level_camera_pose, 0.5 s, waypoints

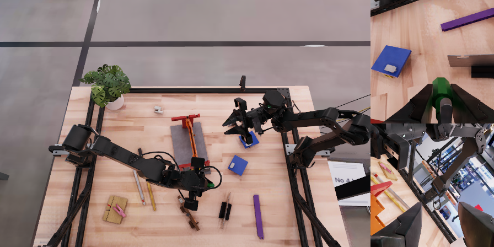R 141 808 367, -92 0 -40, -25 -77 58, 29. L 78 902 180, 78 63 2, -17 24 -95, 14. Camera 1029, -1 90 43, 100 1 0
R535702342408500460475423558029 L519726295578563502483524405014

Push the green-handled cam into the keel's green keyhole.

L525712320594522524530470409000
